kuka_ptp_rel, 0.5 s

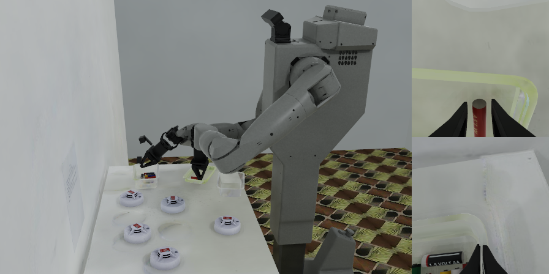R joints -13 -22 25 96 -58 -40 -45, 667 -177 48, 74 -3 -68, -13 -99 -9, 2. L joints 59 23 -93 -101 -36 -27 81, 407 -85 18, -1 0 -100, 32 95 0, 24. Torso joints -170. Base. Camera 575 1752 884, -10 -93 -34, -99 10 0

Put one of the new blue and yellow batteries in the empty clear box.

R: GRIP(0.0)
L: PTP_REL {A1 6.30, A2 1.24, A3 3.40, A4 -3.57, A5 9.29, A6 -0.87, A7 4.52}
L: GRIP(25.4)
